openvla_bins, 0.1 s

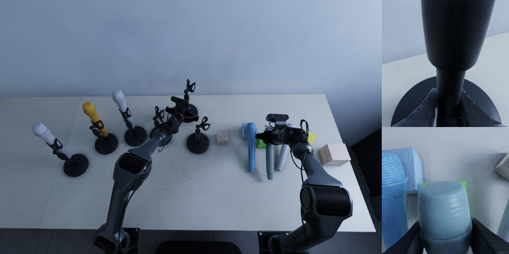R 352 47 937, 1 8 100, 100 7 -2, 44. L -19 -94 1051, 32 -45 83, 93 31 -19, 16. Camera 967, -3 -48 -87

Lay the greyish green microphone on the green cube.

128 128 128 128 128 128 0 126 130 133 127 127 125 0
